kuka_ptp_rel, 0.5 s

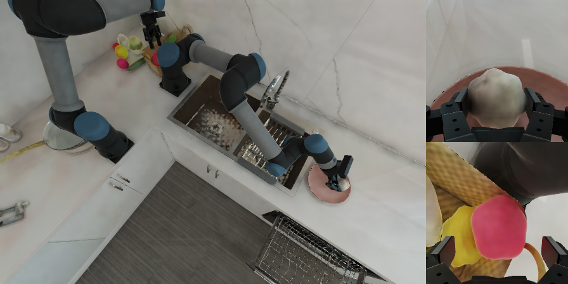R joints -80 -61 81 -85 -110 80, -146 304 170, 40 -34 -85, 30 -83 47, 85. L joints -193 -17 44 -166 -80 -8, 1020 200 51, 76 0 -65, 0 -100 0, 54. Camera 648 -296 947, -23 34 -91, 83 56 0

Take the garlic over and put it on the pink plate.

R: PTP_REL {A1 0.01, A2 -0.08, A3 -0.02, A4 -0.03, A5 0.05, A6 -0.08}
R: GRIP(85.0)
L: PTP_REL {A1 0.05, A2 -0.03, A3 0.19, A4 -0.24, A5 -0.28, A6 -0.04}
L: GRIP(75.5)
